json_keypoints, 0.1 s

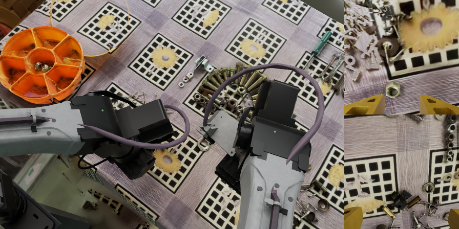R 367 -106 119, 18 6 -98, 98 -6 18, 69. L 245 76 59, 11 -8 -99, -16 -98 6, 28. Camera 154 -91 749, 29 23 -93, 61 -79 0
{"right": {"points": [345.1, -113.1, 236.8, 322.8, -103.2, 111.1, 410.6, -108.9, 126.8]}, "left": {"points": [231.1, 85.9, 177.9, 240.9, 52.7, 60.6, 248.6, 99.6, 57.6]}}

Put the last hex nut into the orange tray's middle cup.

{"right": {"points": [345.1, -113.0, 236.8, 322.4, -103.4, 111.0, 411.1, -109.1, 126.9]}, "left": {"points": [223.3, 87.0, 170.2, 230.7, 54.7, 52.4, 238.0, 102.2, 49.7]}}
